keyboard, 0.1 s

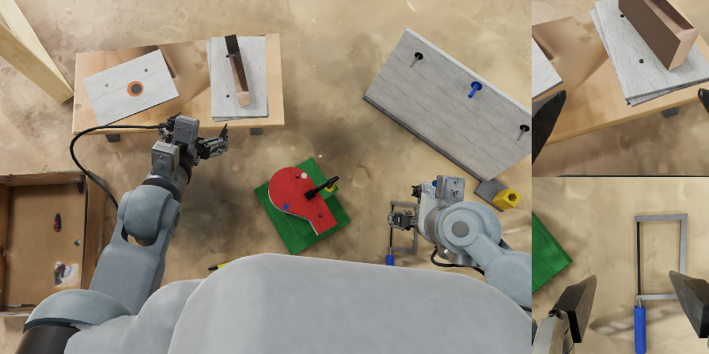R 311 1071 117, -8 98 16, 99 9 -8, 62. L -134 975 324, 21 60 77, 97 -2 -25, 101. Camera 1190, 0 98 20, 100 0 0

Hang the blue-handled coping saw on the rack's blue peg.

R> d3 f6 s8 k2 x8
